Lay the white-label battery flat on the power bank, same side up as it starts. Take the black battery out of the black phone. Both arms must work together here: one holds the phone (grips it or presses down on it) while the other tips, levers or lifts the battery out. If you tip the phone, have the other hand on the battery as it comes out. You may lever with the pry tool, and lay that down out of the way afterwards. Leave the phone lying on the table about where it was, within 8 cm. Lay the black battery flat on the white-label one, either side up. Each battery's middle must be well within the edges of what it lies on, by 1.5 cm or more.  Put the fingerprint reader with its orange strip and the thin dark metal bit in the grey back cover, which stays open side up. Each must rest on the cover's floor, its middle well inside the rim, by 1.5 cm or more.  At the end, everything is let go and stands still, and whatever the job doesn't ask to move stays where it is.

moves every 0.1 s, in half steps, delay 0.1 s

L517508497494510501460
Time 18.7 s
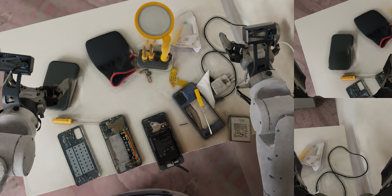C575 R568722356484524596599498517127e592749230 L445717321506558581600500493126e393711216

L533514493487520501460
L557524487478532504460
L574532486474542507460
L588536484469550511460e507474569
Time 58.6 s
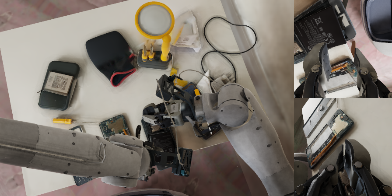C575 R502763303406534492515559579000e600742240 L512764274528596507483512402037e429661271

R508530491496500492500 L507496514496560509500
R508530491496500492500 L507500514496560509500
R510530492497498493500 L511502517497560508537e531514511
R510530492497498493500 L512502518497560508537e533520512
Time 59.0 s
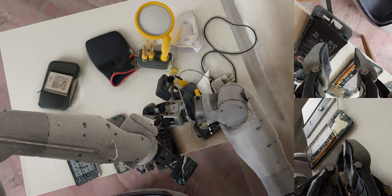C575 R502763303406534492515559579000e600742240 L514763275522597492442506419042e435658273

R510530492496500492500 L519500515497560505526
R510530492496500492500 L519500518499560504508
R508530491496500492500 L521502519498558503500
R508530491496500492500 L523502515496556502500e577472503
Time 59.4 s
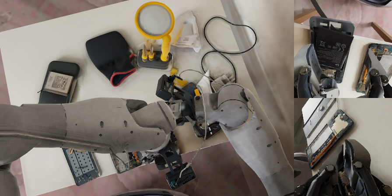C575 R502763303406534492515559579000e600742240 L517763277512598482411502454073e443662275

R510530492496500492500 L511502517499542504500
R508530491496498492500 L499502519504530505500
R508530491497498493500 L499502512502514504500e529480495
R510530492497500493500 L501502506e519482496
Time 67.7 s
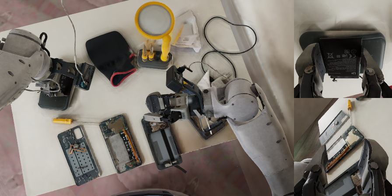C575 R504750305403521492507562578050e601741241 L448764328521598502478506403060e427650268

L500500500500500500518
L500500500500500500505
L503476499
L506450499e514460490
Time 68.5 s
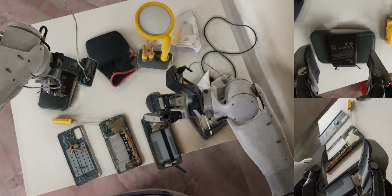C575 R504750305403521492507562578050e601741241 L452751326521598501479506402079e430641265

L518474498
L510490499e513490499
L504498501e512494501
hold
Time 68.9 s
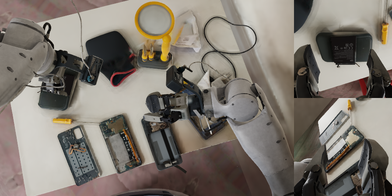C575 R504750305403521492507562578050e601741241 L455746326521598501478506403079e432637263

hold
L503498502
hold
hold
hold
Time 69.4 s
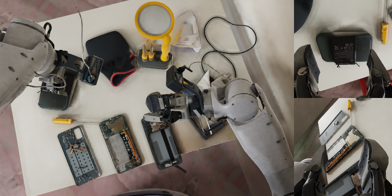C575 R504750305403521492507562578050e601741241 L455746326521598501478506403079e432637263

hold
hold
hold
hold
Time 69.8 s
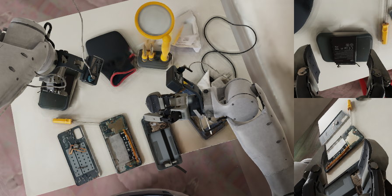C575 R504750305403521492507562578050e601741241 L455746326521598502478506403079e433637263

hold
hold
hold
hold
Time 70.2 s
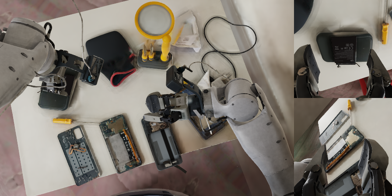C575 R504750305403521492507562578050e601741241 L455746326521598502478506403079e433637263

hold
hold
hold
hold
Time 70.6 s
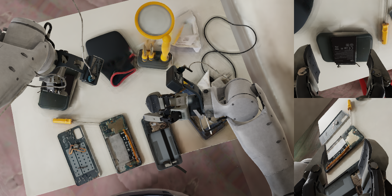C575 R504750305403521492507562578050e601741241 L455746326521598502478506403079e433637263

done
